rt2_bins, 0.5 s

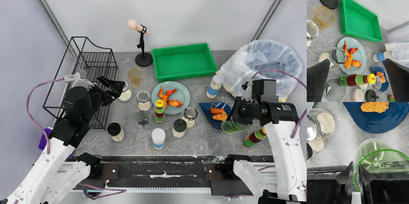R 185 -284 195, 47 11 -87, -21 -95 -24, 7. L 279 187 291, 94 -26 -23, -3 -71 71, 87. Camera -115 15 860, 50 3 -87, 1 -100 -3

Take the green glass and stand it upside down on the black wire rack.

0 160 163 156 176 126 129 255 163 102 117 83 132 132 2
